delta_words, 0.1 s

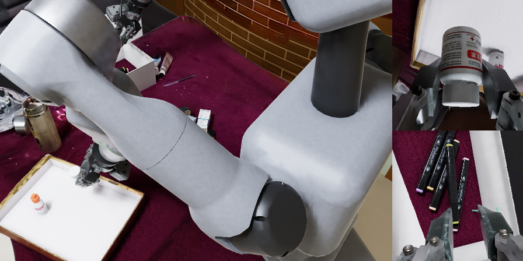R -254 746 1061, -49 87 1, -60 -34 72, 27. L -288 802 579, -55 81 21, -12 17 -98, 35. Camera 899, 0 74 68, 100 0 0

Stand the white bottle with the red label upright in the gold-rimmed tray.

R right 0 open 1 L left 30 down 30 near 24 tipnear 6 cw 7 tipleft 8 close 35
